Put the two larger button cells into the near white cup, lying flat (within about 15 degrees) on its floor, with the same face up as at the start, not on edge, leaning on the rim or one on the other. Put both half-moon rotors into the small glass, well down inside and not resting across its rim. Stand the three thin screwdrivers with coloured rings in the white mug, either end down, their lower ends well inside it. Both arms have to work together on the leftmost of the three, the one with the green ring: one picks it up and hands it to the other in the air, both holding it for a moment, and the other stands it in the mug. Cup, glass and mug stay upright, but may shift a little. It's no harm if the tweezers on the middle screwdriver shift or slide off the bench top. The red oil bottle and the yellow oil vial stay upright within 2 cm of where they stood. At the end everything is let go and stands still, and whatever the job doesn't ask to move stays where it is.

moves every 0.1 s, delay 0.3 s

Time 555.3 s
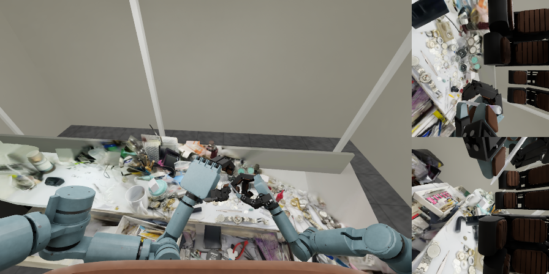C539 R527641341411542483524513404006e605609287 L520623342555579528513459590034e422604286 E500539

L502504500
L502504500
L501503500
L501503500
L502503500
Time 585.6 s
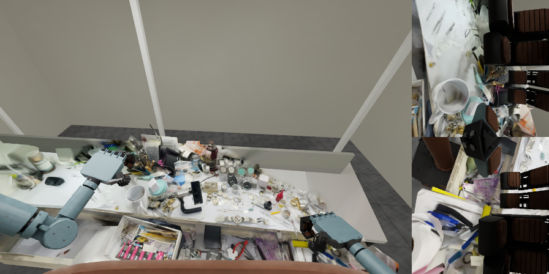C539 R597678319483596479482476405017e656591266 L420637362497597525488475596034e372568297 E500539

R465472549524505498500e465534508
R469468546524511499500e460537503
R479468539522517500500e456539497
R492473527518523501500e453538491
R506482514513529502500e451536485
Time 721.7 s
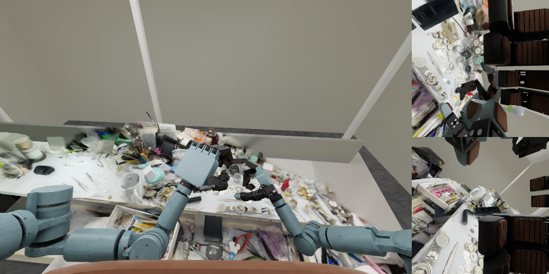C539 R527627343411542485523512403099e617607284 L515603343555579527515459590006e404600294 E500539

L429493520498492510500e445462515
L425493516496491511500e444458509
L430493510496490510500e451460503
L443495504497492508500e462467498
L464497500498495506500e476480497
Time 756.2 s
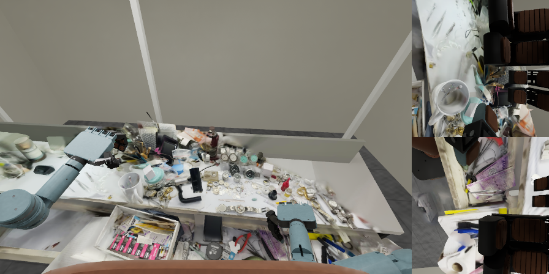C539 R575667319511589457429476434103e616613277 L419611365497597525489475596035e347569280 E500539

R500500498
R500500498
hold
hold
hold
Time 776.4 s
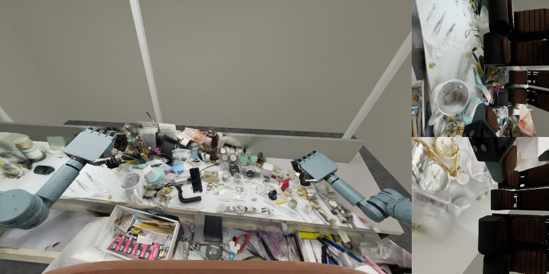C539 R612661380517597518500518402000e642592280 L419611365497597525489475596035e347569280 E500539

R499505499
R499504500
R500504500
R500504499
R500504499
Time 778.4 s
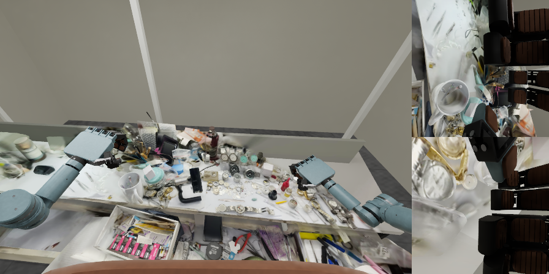C539 R612668380517597518499518402000e637597281 L419611365497597525489475596035e347569280 E500539

hold
R501500500
R502500500
R502501500
R502500500
R502500500
R503500500
R501500500
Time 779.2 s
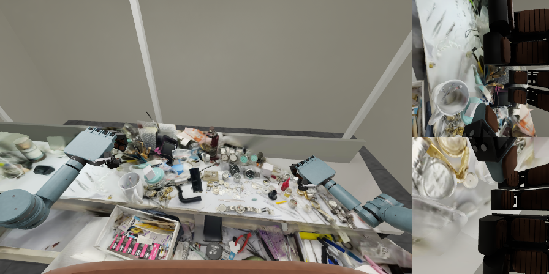C539 R612668380517597518499518402000e636597281 L419611365497597525489475596035e347569280 E500539

R500500500
hold
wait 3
R500501500499499500523
R500500501499499500523
R501500501500500499515
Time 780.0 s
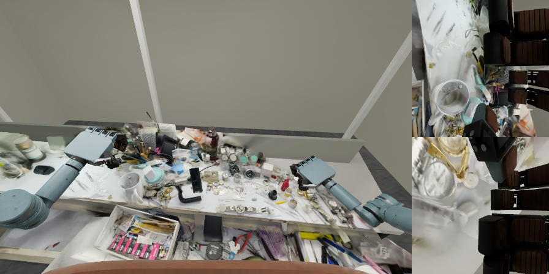C539 R612668380517597517500518402004e636597281 L419611365497597525489475596035e347569280 E500539

hold
hold
hold
hold
hold
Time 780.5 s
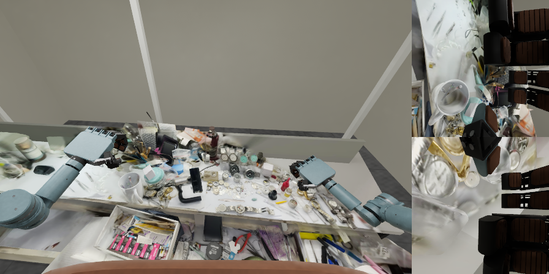C539 R613668380517597517500517402021e638596281 L419611365497597525489475596035e347569280 E500539

R499484501500500500507
R499468501501500500507
R501460502501500501540
R501463501500500501538
R501468501500500501540
R501474500500500500538
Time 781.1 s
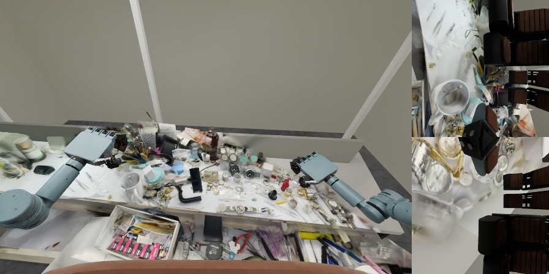C539 R612656380517597517500517401055e644590279 L419611365497597525489475596035e347569280 E500539

R501486500501500500524
R501495501501500501507e502503495
Re501504496
hold
hold
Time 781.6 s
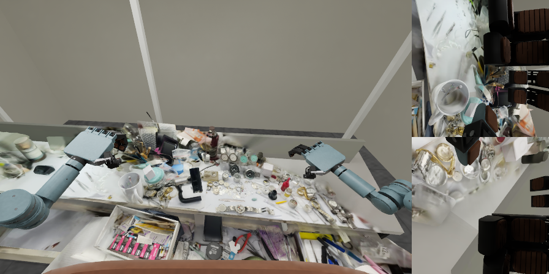C539 R613647380517597518500518402099e650583277 L419611365497597525489475596035e347569280 E500539

hold
hold
hold
R497500501e500501500
R489497503502500501500e497503502
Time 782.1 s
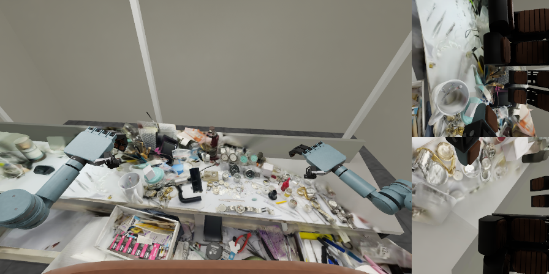C539 R613647380517597518500518402099e650584276 L419611365497597525489475596035e347569280 E500539

R479493506504500502500e493505505
R469490509505499504500e489507508
R460487511507499505500e484510511
R455485512508501506500e480513512
R452483512508502507500e477514513
R450482511508504508500e473516513
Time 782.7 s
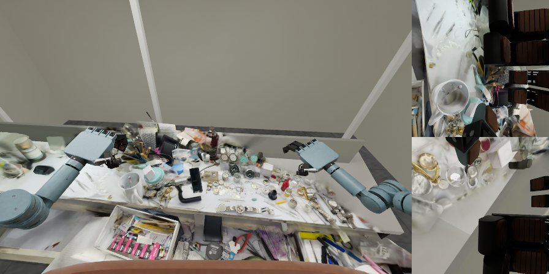C539 R599642385512595528499528404100e644588280 L419611365497597525489475596035e347569280 E500539

R450482510508506509500e470517513
R452485507506508509500e466517512
R456489504504510508500e464517510
R459495500501512508500e462518507
R463501495498513507500e460517505
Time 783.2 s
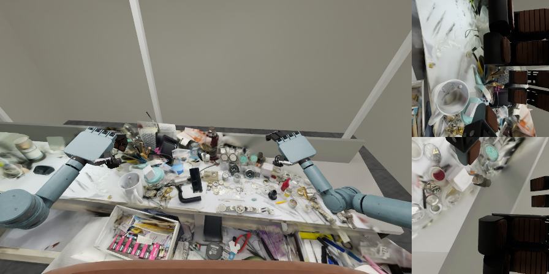C539 R577633391505591540485540410100e631595286 L419611365497597525489475596035e347569280 E500539

R466508490494514506500e458515503
R469516485490515505500e457514500
R470523478487515503500e456513498
R470528470485514501500e456511495
R470531463482512500500e458509493
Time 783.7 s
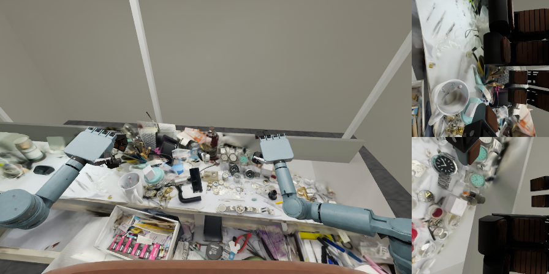C539 R560635388506594533457532416100e610603288 L419611365497597525489475596035e347569280 E500539

R471532458480510498500e461507492
R471531453479508497500e463505491
R472529450479505496500e466503490
R474525451480503496500e470502490
R476520453482502496500e473501490
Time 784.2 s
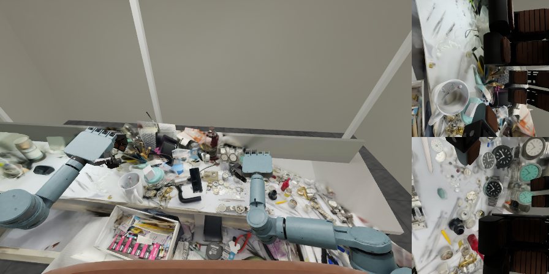C539 R547651368515599497439506421100e589607285 L419611365497597525489475596035e347569280 E500539

R479515457484501496500e477500491
R484511464486500497500e482499492
R488507474490499498500e488500494
R493504485495499499500e493500497
R497502495e497500499
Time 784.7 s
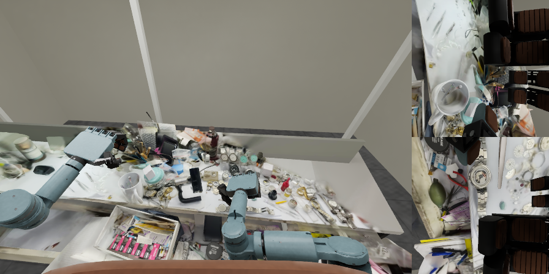C539 R536661345522591464436486425100e576608281 L419611365497597525489475596035e347569280 E500539

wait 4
R500501500
R499502501
R499503501
R500502501
R500502501
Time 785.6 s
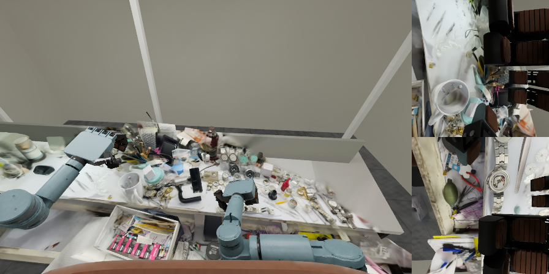C539 R534663341523589461436483425100e574608280 L419611365497597525489475596035e347569280 E500539

R500503501
R500503501
R500502501
R500502501
R500503501
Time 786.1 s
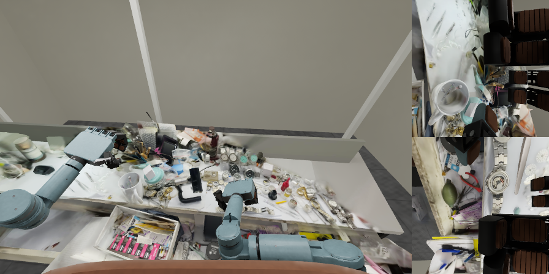C539 R534664342523589461436483425100e573608280 L419611365497597525489475596035e347569280 E500539

R499503501
R499502501
hold
hold
Re498497503
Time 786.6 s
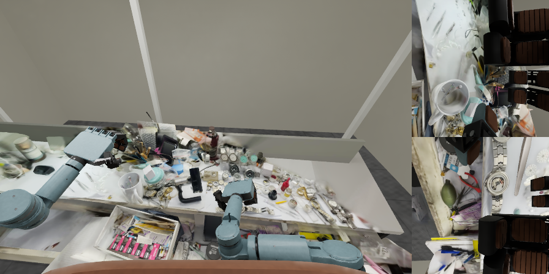C539 R534665342523589460436483425100e572608279 L419611365497597525489475596035e347569280 E500539

Re498497503
hold
hold
hold
hold
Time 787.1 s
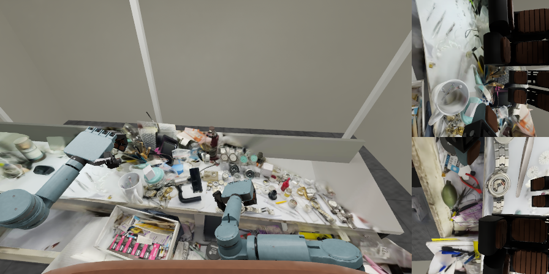C539 R533665342523589460436483425100e572607280 L419611365497597525489475596035e347569280 E500539

R501501501499501500500
R502501501
R502501502
R502501502
R501501502
R501502501
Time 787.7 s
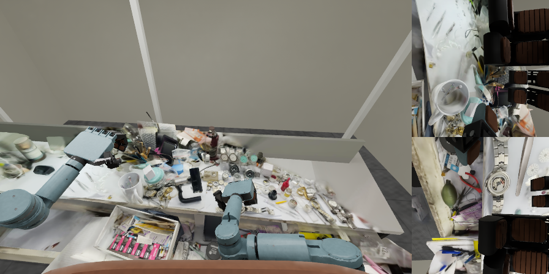C539 R533665342523589460436482425100e572607280 L419611365497597525489475596035e347569280 E500539

R500502499
R499502499
R499503499
R499503499
hold
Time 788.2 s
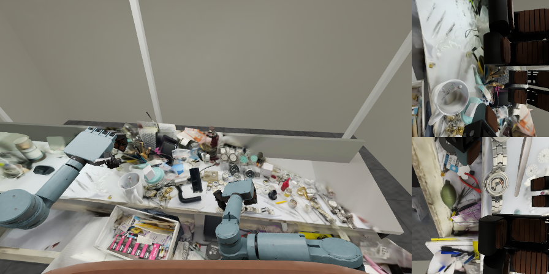C539 R534666343523589460436483425100e572607280 L419611365497597525489475596035e347569280 E500539

hold
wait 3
R506500499
R512501497
R509501498
R508501499
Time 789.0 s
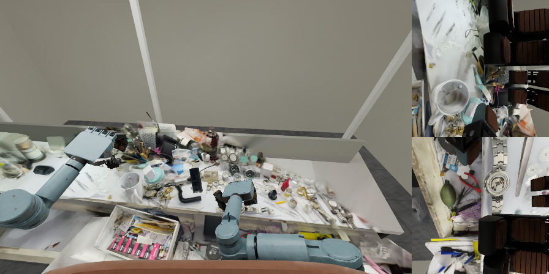C539 R534666342523589460436482425100e573607280 L419611365497597525489475596035e347569280 E500539

R511501498
R514501498
R513501498
R511501496
R510501494
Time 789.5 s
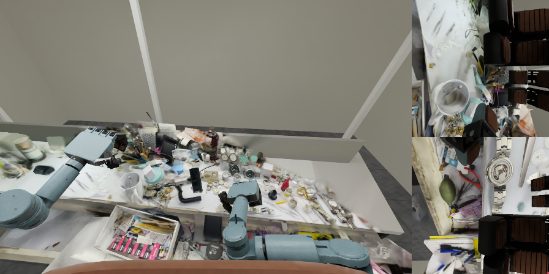C539 R540666341523589460436483425100e579609280 L419611365497597525489475596035e347569280 E500539

R508501491
R506500488
R503500493
R502501493
R503501491
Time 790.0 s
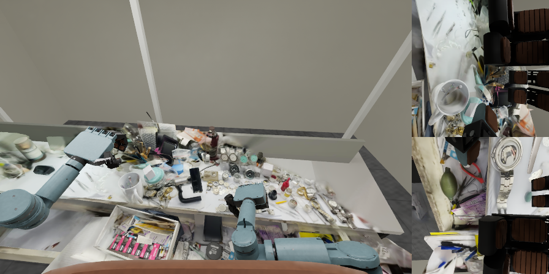C539 R544667337523589460436483425101e584612280 L419611365497597525489475596035e347569280 E500539

R502501492
R502501493
R502500493
R502501493
R502501495
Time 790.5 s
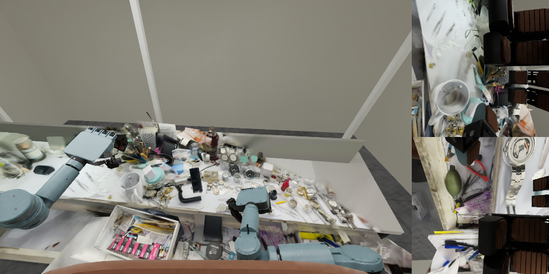C539 R546667333522589460436482426102e586613279 L419611365497597525489475596035e347569280 E500539

R501500498
hold
R500497500
R500493501
R499497501503501503500
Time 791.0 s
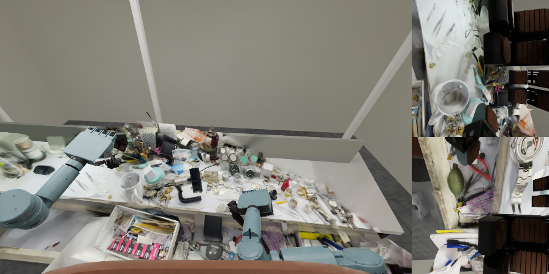C539 R546667332522589460436483426102e587614278 L419611365497597525489475596035e347569280 E500539

R498501501504502507500
R499504500503502507500
R499502500502501504500
R499502500503501504500
R499502501504502506500
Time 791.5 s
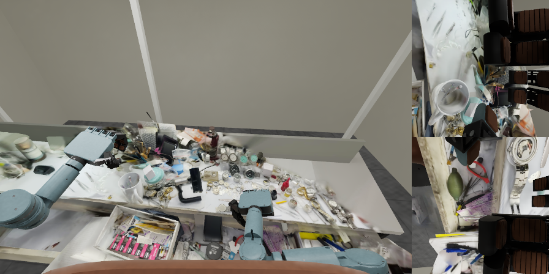C539 R545666332515592463435481426102e589615277 L419611365497597525489475596035e347569280 E500539

R499503500503502506500
R499502500503501505500
R499502500503501505500
R499502501502502505500
R499502501502502505500
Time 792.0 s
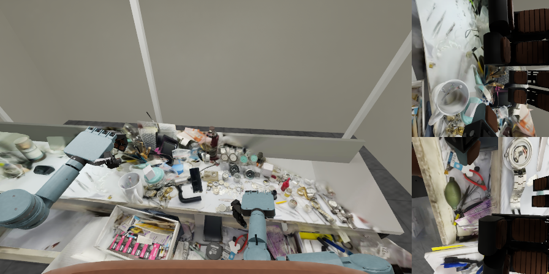C539 R544667333504595469435479427102e592617275 L419611365497597525489475596035e347569280 E500539

R499502501503501505500
R500502500502501504500
R500502500502501504500
R499501501503501505500
R499502501503502505500
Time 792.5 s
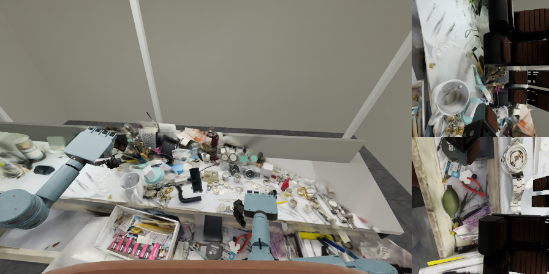C539 R544667333495596473435477427102e594618273 L419611365497597525489475596035e347569280 E500539

R499502500503502505500
R499502500502501504500
hold
hold
hold
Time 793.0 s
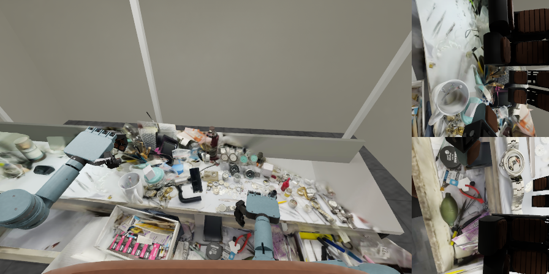C539 R543668333485597479436474428102e595619272 L419611365497597525489475596035e347569280 E500539

hold
R499500499
R498500499
R498500499
R498500498
R498500498
R498501499
hold
R499501499
R500502499
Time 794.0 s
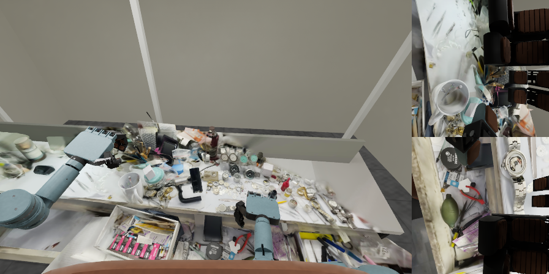C539 R542668333485597479436474428102e595619271 L419611365497597525489475596035e347569280 E500539

R500503500
R500503500
hold
hold
hold
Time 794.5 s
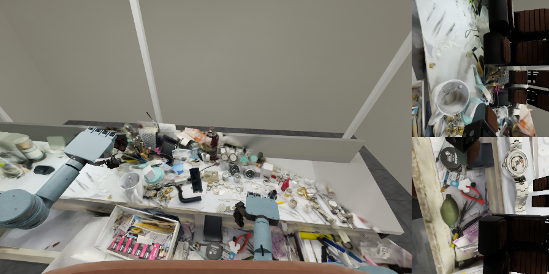C539 R542669333485597479436474428102e595619271 L419611365497597525489475596035e347569280 E500539

hold
hold
hold
R500501500
hold
hold
hold
hold
R500501500
R500502500
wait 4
R506500500
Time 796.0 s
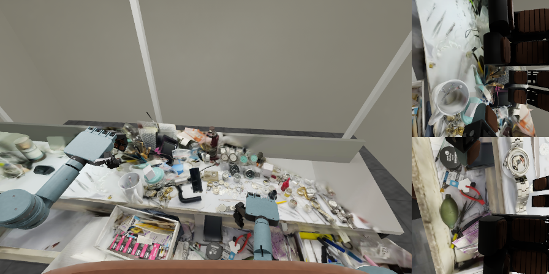C539 R542669333485597479436474428102e596620271 L419611365497597525489475596035e347569280 E500539

R512500499
R509501500
R509501500
R512501499
R515501499
R515501499
R514501499
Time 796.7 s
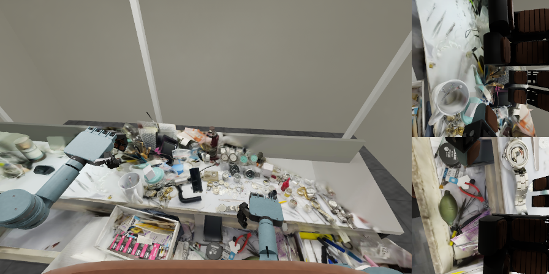C539 R547669332484597479436474428102e601620270 L419611365497597525489475596035e347569280 E500539

R514501499
R515501499
R515501499
R514501499
R514501499
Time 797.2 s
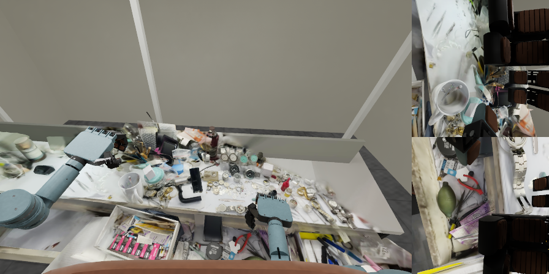C539 R554670332484597479436474427102e607620269 L419611365497597525489475596035e347569280 E500539

R515501499
R515501499
R514501498
R514500498
R514500497
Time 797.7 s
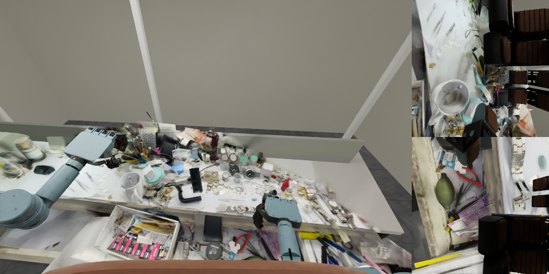C539 R561670331484597479436474427102e614619267 L419611365497597525489475596035e347569280 E500539

R514501497
R514501497
R514501497
R514501496
R513501495
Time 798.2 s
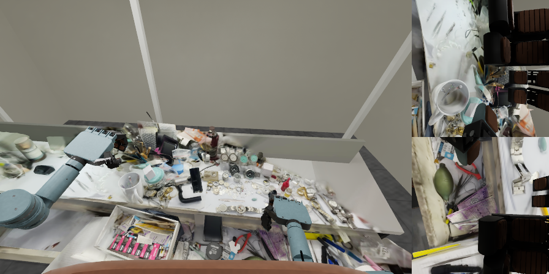C539 R568670330484597479436474428102e620618265 L419611365497597525489475596035e347569280 E500539

R508501497
R505501495
R505501492
R505501493
R505500493
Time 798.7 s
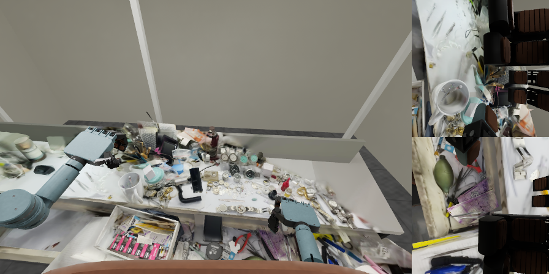C539 R573670328484597480436474428102e625617263 L419611365497597525489475596035e347569280 E500539

R505500493
R504501493
R503501495
R501501498
hold
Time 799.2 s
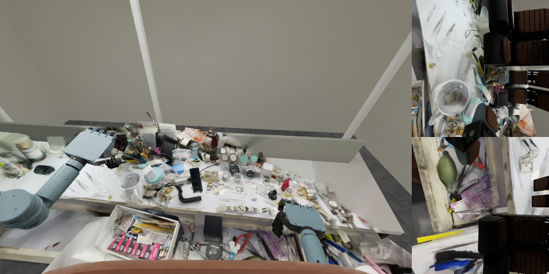C539 R576670324484597480436474428102e628617261 L419611365497597525489475596035e347569280 E500539

R501496501
R501493501
R499493503496500495500
R498494504491500489500
R496493506491500489500
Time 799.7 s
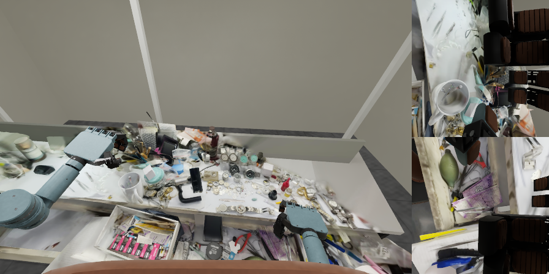C539 R577669323488597477435475428102e626617262 L419611365497597525490475596035e347569280 E500539

R497493506491500489500
R497493506490500489500
R497492506490500489500
R497495504495500494500
R497498503
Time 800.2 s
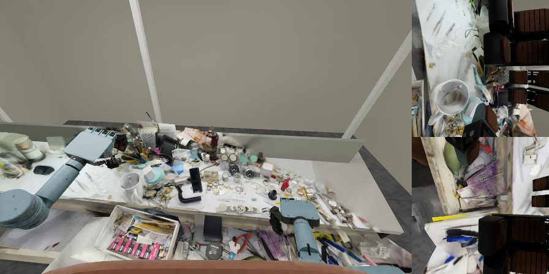C539 R576667325507592460431476432101e620617269 L419611365497597525489475596035e347569280 E500539

hold
hold
hold
R498500500
R497500500
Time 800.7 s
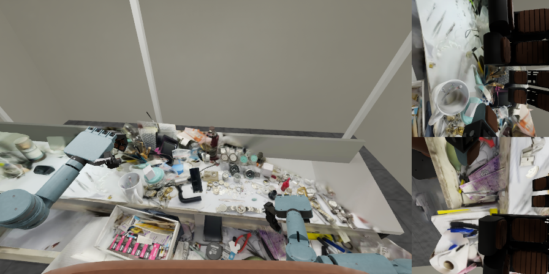C539 R575665326512589456430477433101e615616273 L419611365497597525489475596035e347569280 E500539

R497500501
R497499501
R497499500
R497500500
R497500500
R498500501
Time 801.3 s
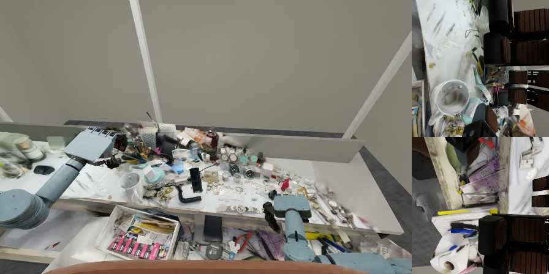C539 R574665326512589456429477433101e614616274 L419611365497597525489475596035e347569280 E500539

R498500501
hold
R498500500
R498501500
R498502500
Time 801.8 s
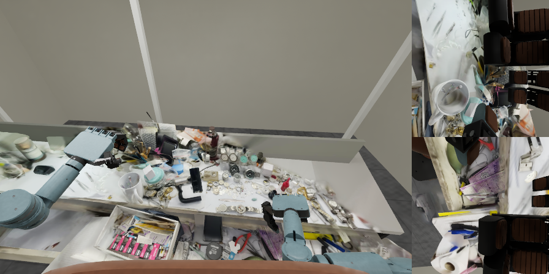C539 R573665326511589456429477433101e612616274 L419611365497597525489475596035e347569280 E500539

R498501501
R498501501
R498502500
hold
hold
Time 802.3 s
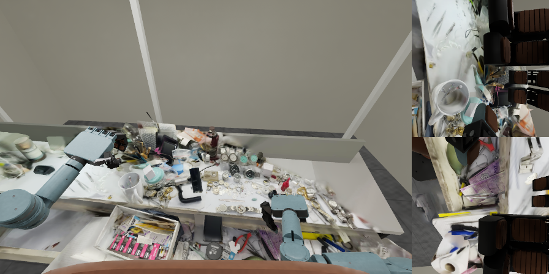C539 R572665327512589456429477433101e611616274 L419611365497597525489475596035e347569280 E500539

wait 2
R499500500
R498500500
R498501500
R499502500
R500502500
R500502500
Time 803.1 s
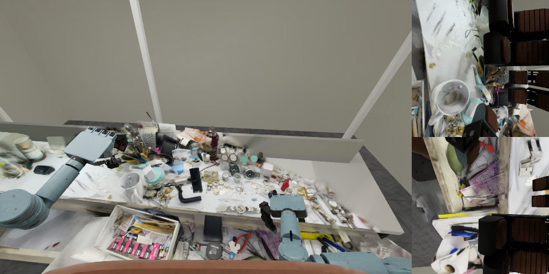C539 R571666327512589457429477433101e611616274 L419611365497597525489475596035e347569280 E500539

R500503499
R500502499
hold
hold
hold
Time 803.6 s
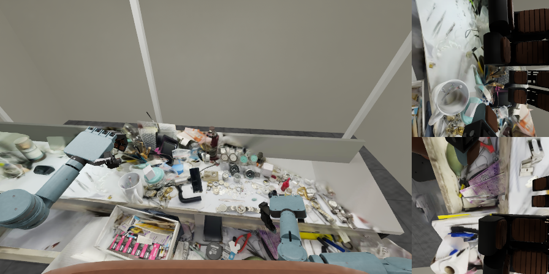C539 R571667327512589457429477433101e611616274 L419611365497597525489475596035e347569280 E500539

hold
R500501500
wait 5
R500501500
R500502500
hold
hold
hold
hold
R502501496
R503501493
R503501492
R503501493
